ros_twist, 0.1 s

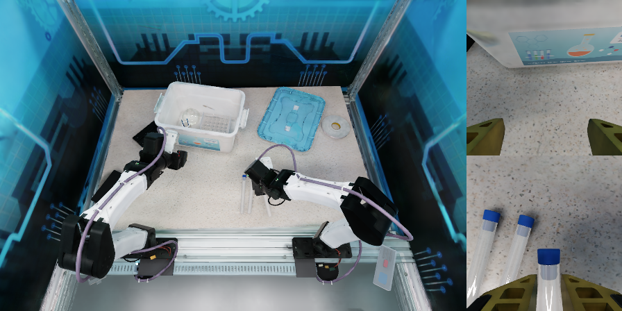R 230 -106 54, 47 8 -88, 17 -99 1, 14. L 320 227 132, 68 -16 -71, -23 -97 0, 58. Camera -165 2 959, 50 0 -87, 0 -100 0

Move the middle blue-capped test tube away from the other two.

right_twist: {linear: {x: 0.000, y: 0.000, z: 0.000}, angular: {x: -0.03, y: 0.03, z: 0.00}}
right_gripper: {position: 0.008}
left_twist: {linear: {x: 0.000, y: 0.000, z: 0.000}, angular: {x: 0.00, y: 0.00, z: 0.00}}
left_gripper: {position: 0.058}
